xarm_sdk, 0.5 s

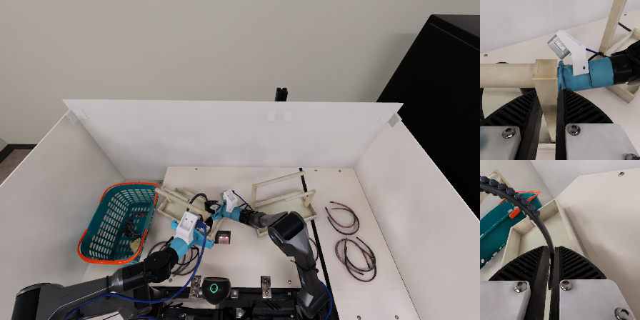R 371 111 67, 43 85 -30, 70 -52 -48, 5. L 242 89 198, 77 -38 -50, -45 -89 -1, 15. Camera -61 -38 923, 64 0 -77, 1 -100 1
right.set_servo_cartesian([370.6, 110.7, 66.7, -121.8, -55.4, 0.4])
right.set_gripper_position(43)
left.set_servo_cartesian([242.2, 88.6, 198.3, -179.0, -59.8, -27.6])
left.set_gripper_position(134)

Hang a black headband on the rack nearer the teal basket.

right.set_servo_cartesian([397.2, 152.9, 66.9, -123.1, -57.9, 3.8])
right.set_gripper_position(0)
left.set_servo_cartesian([242.3, 88.6, 198.3, -179.0, -59.8, -27.6])
left.set_gripper_position(0)
